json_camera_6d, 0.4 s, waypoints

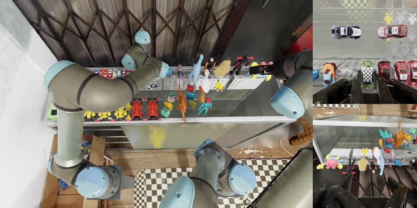R 408 -127 711, -2 -9 100, -100 3 -2, 87. L -72 -206 1187, -1 40 92, -100 1 -2, 28. Camera 1033, 1 -40 -92
{"right": {"position": [0.408, -0.127, 0.711], "rotation": [0.024, 0.995, 0.092, -1.000, 0.026, -0.016], "gripper": 0.087}, "left": {"position": [-0.072, -0.206, 1.187], "rotation": [0.013, 0.918, -0.396, -1.000, 0.007, -0.016], "gripper": 0.028}}

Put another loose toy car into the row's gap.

{"right": {"position": [0.408, -0.127, 0.711], "rotation": [0.024, 0.995, 0.092, -1.000, 0.026, -0.016], "gripper": 0.087}, "left": {"position": [-0.084, -0.203, 1.194], "rotation": [0.015, 0.918, -0.396, -1.000, 0.009, -0.017], "gripper": 0.026}}
